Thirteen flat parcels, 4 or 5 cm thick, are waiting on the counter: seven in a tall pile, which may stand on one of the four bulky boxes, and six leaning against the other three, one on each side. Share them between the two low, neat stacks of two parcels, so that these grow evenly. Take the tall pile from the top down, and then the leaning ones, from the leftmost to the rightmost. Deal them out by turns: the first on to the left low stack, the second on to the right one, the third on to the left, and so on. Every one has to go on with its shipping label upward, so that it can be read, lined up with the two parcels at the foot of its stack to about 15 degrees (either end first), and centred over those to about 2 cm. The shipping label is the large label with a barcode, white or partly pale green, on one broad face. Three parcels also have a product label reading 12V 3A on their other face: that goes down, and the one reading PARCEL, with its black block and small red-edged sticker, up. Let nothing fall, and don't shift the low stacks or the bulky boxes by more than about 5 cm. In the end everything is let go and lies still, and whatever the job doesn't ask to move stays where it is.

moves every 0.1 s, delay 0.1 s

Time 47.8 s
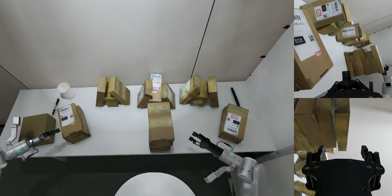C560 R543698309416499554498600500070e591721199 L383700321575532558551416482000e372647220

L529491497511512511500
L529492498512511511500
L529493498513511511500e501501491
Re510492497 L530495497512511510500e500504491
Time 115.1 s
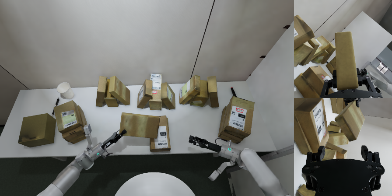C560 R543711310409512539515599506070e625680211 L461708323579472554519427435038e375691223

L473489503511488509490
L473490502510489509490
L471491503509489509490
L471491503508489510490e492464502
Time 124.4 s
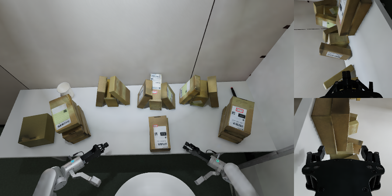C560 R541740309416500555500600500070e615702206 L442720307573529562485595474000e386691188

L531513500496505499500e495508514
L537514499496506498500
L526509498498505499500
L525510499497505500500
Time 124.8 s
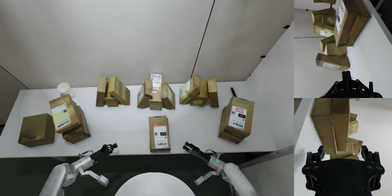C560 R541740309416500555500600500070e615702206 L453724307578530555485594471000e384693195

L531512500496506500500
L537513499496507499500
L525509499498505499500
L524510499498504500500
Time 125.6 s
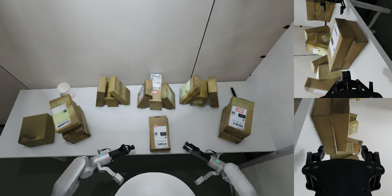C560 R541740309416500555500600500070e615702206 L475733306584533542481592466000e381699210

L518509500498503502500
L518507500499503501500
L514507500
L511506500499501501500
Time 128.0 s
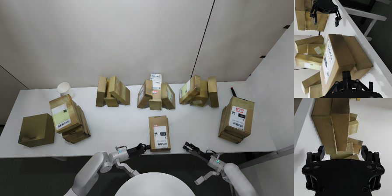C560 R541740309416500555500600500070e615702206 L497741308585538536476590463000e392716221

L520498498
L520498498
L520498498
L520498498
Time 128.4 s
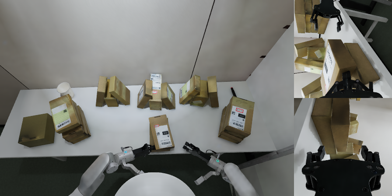C560 R541740309416500555500600500070e615702206 L504741307585538536476590463000e397720222

L520498498
L520498498
L503496497
L486495496e485489497
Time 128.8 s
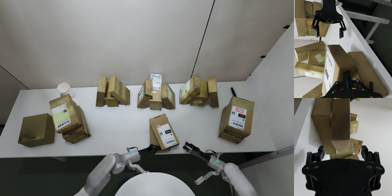C560 R541740309416500555500600500070e615702206 L510740306586538536476590463000e400722223

L485497497e485489497
L487498497
L487497497
L486498498
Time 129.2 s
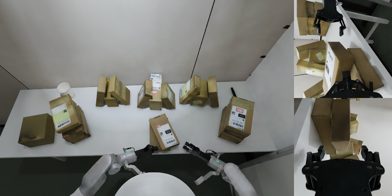C560 R541740309416500555500600500070e615702206 L504739306585538536476590463000e395719222

L488498498
L490498498
L492498498
L493498498
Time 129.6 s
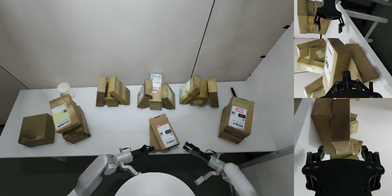C560 R541740309416500555500600500070e615702206 L500738305585538536476590463000e392716221

L492498498
L492498498
L496499498
L499499499
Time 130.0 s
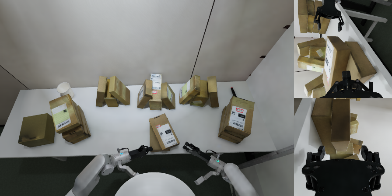C560 R541740309416500555500600500070e615702206 L498738305585538536476590463000e391714220

hold
hold
R494501496500505500492
R487502492500510500492
R477502500499506501494
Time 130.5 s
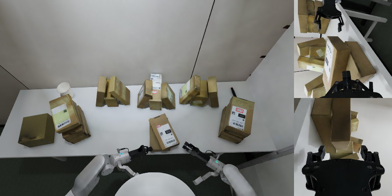C560 R539740309421500561500600500064e613703205 L498738305585538536476590463000e391714220

R472500514
R471496523
R480497517
R488498511
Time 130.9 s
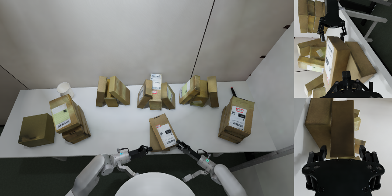C560 R529740315421500561499600500063e609709205 L498738305585538536476590463000e391714219

R490500509
R494500505500501500460
R498500502500500500460
R500500500500500500460
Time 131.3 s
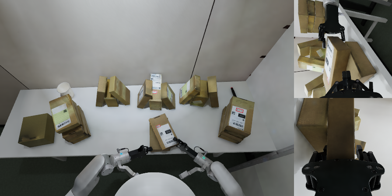C560 R527740317421500562500600499043e607712207 L498738305585538536476590463000e390714219

R500499500500500500460
R500499500500500500460
R500499500500500500460
R500494500
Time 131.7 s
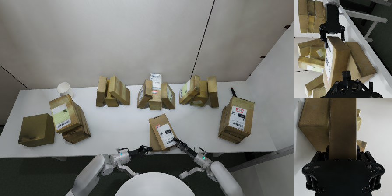C560 R527741317421500562500600499043e607712207 L498738305585538536476590463000e390714219

R500490500
R500481500
R500476500
R519470502502503502490
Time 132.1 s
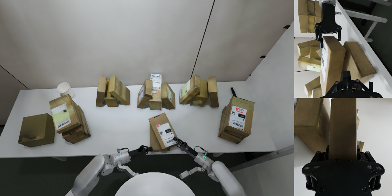C560 R526734317421500562500600499043e609708206 L498738305585538536476590463000e390714219

R537467503503507503490
R546469504503509502490
R545470503502509502490
R541476503501508501490
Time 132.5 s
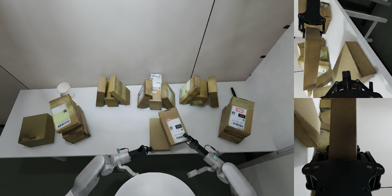C560 R543721318429495570495600503043e614700201 L498738305585538536476590463000e390714219

R534481502501506500490
R532483502501506500490
R519489501501504500490
R519489501500504499490
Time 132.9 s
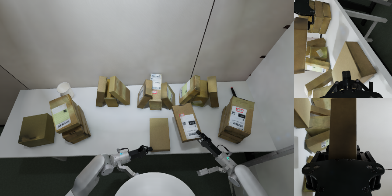C560 R555715319435494576495600504043e616693196 L498738305585538536476590463000e390714219

R527486502500506499490
R534483504501507499490
R520490502500504500490
R521490502500505499490
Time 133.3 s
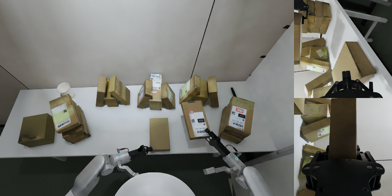C560 R565709320441494580497600505043e615690191 L498738305585538536476590463000e390714219

R528488502499507499490
R535484503499509499490
R520490502500505499490
R520491502500505499490
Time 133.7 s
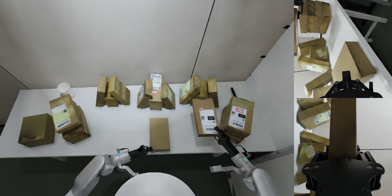C560 R576705321449496586498600504043e613689187 L498738305585538536476590463000e390714219

R528489503499507499490
R535485504499509498490
R521490502499505499490
R521491502499506499490
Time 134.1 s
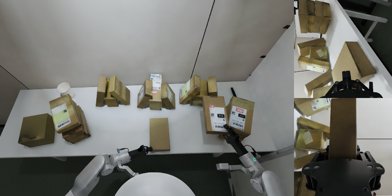C560 R587701322457498590500600502043e612688184 L498738305585538536476590463000e390714219

R529490503498509498490
R536485505498510498490
R521490503499506499490
R522491503499507499490
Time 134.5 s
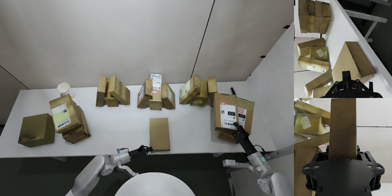C560 R597697323467502594502600499043e610688182 L498738305585538536476590463000e390714219

R528491504497509499490
R531488504497510499490
R521491502498506499490
R517493502499505500490
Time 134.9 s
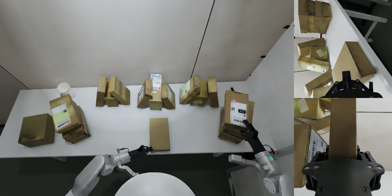C560 R607694324478506597503600494043e610687181 L498738305585538536476590463000e390714219

R517494503498506500490
R516494503498506500490
R512493503499504500490
R509495502499503500490
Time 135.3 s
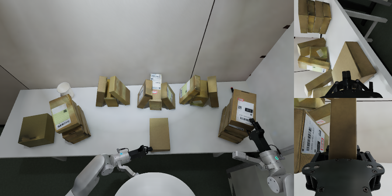C560 R613693325485509598501600491043e610687181 L498738305585538536476590463000e390714219

R509495502499503500490
R508496502
R507495502500502499490
R508496502499503500490
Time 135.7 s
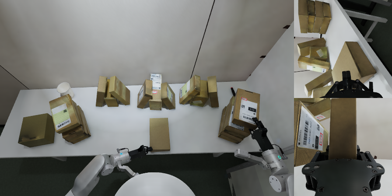C560 R617692326489511599501599489043e610687182 L498738305585538536476590463000e390714219

R506496502
R502496501
R501497500
R501498500
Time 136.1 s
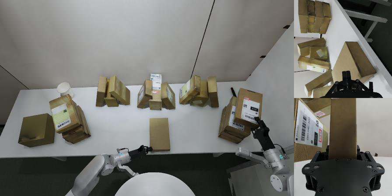C560 R618691326490512599501599488043e611687182 L498738305585538536476590463000e391714221

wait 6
R501510501 L503489509503502504540
R501520502500501500490 L505477518506503507540
R501528503 L508467524508503507540
R500519502 L506477517505502504540
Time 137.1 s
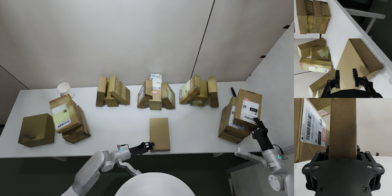C560 R619697326491511599501599489043e611688182 L499731310583543535467589469040e392715227

R500511501 L507483518506504505531
R500506500 L508487521507506508518
R500503501495500499514 L510486528510507509506
R499500501491500499512 L511490529510507510500
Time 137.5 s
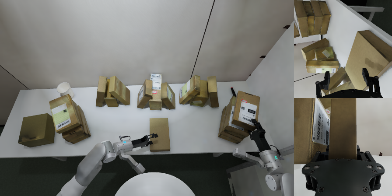C560 R619700327491514599500599486043e612687183 L502726318582547533457588481070e396716240

R498497501486500498522 L511495529509508511500
R499499499482500497514 L511497529509509511500
R499498492489499497509 L511499530508510511500
R500501485495500499500 L511501530507510511500
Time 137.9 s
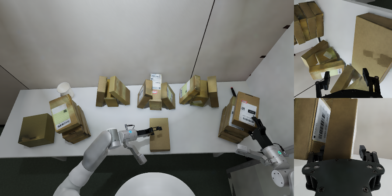C560 R618698326492532594503595468065e613684184 L507725328578556529442581498070e402715256

R502505478497500500500 L511502531506509511500
R501502475 L511503530506508511500
R503494474502501500500 L511503529504508511500
R503485476505501500500 L511504528503508511500
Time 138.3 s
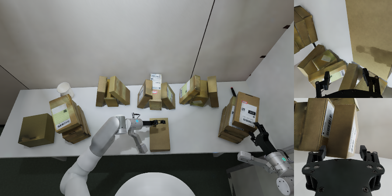C560 R619698317492533594503595468066e608686178 L511727340571566524430571512070e411709271

R501490486503500500500 L512504531502506511500
R500499495 L512506530500505510500
R499503499 L511505526500504508500e521474528
R500504499 L508505522500502506500e515476521
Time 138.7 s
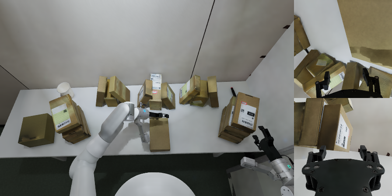C560 R619694313492529595503596471066e604687174 L516730350564574519423562519070e421702282

R500504499 L505505518500502506500
R500504499 L505504513499501504500
R500503499 L504503511499501503500
R500502500 L503503509500501503500
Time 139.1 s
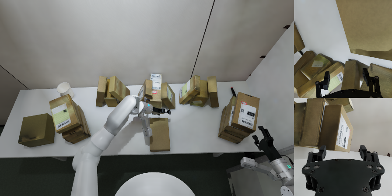C560 R619695313492530595503595470066e604687174 L518732356560578517420557520070e426696287

L503503508
L503503507500500502500e504487507
L502503507499500503500e504484508
L501502509500500503500
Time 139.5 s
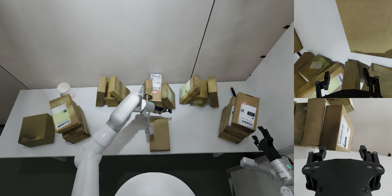C560 R619695313492530595503595470066e604687174 L519733358558580516419555520070e429693289

L502501505
hold
hold
hold
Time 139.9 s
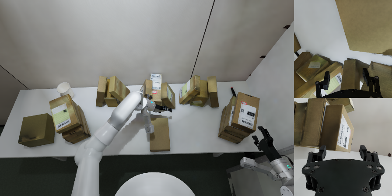C560 R619695313492530595503595470066e603687173 L519733359557580516418554520070e430692290

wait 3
R492505495500501508505 L499514500
R483510491499501516505 L499528500
R479512490499501520500 L499533495
R479512490499501519500 L500528493
R479514490498500519500 L500516487e490503496
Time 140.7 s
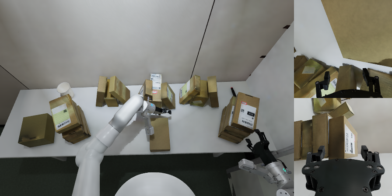C560 R612699310486528595478593470070e600689171 L519743359557580516418554521070e429695289

R479514491497500519500 L500508481e485502495
R480514492497501519500 L500503478
R479514492497501519500 L501502475
R478515492496501519500 L501502472
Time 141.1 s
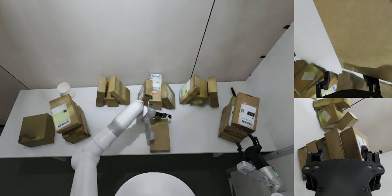C560 R604705306479526594453582467070e595690168 L519745351557580517418554520070e424697286

R478515492496500519500 L501502472
R478515492496500519500 L502502472
R479515493496501519500 L501502472
R478515493495501519500 L501502478
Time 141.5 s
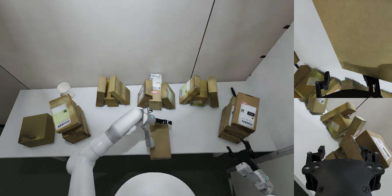C560 R595711304473525593432564463070e591691166 L519745341557580517418554520070e419700283

R478515493495500519500 L501502484
R478515493495500518500 L501496494
R479516494495501518500 L501490500
R478515494494500519500 L500476504
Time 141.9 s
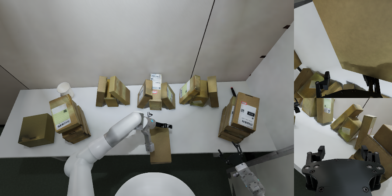C560 R586718301467523591418541460070e588692164 L519744338557581516418554520070e417700282

R478515493494500519500 L500465505
R488509496497500510500 L501474504
R488509496496500510500 L494479501500498496500
R483511496495501515500 L486479497498495493500e477492493
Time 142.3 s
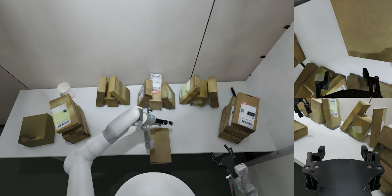C560 R580723299462522590412521457070e586692164 L519733339558580516419555519070e415696283

R479514494494501518500 L479477497498494492500e471492489
R479514494493500518500e499500499 L478478496498494493500
R480513494493500518500e501499500 L479478496497494492500
R479514493493500517500 L479479496497495491500
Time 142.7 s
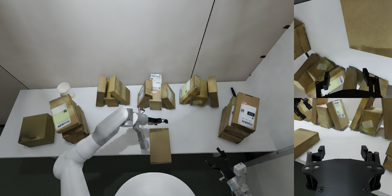C560 R571728297457520588410493457070e585693163 L510724338565574518424565510070e406694279

R479515493492499517500 L478480496497495491500
R479514493492499517500 L477480495497495492500
R480512494493500517500 L477481495496495492500
R479512494493500517500 L477481496496495492500
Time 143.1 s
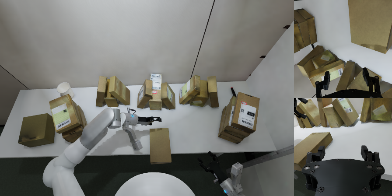C560 R562734294451518585415467459070e585694164 L502716336573566519432574501070e396693272

R480512494492499517500 L477481496497495492500
R480512494492499517500 L477481495497495492500
R480512494492499517500 L477482495496496492500
R479511494491499517500 L476482495496496492500
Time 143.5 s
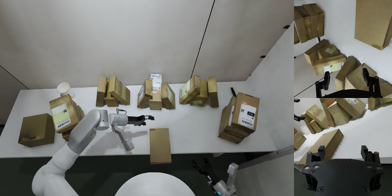C560 R554740291446515583427442463070e583696164 L493708334579558520442581493070e388690265

R480510494491499516500 L476481495496496492500
R480510494492499516500 L476482495496496492500
R480510494491498517500 L477482495496497492500
R480510495491498517500 L477482494495497492500
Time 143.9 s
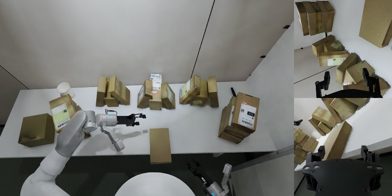C560 R545744288441512580445422470070e582699165 L483700332584550520452587485070e382687257

R481509495491498516500 L476482495495497492500
R481508495491498516500 L475482496496497493500
R481507495491498516500 L475482497495496492500
R481507495490498516500 L476482497495496492500
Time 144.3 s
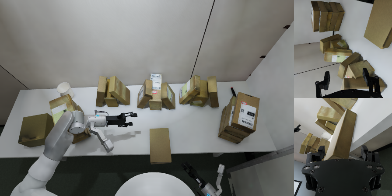C560 R537748286436508576466408480070e581702167 L474692330589541520464590477070e377682250

R481507495490497515500 L476483497495497492500
R481507496491497515500 L476482496495498492500
R482506497491497515500 L475482497495498492500
R482505496490497515500 L475483497495497493500
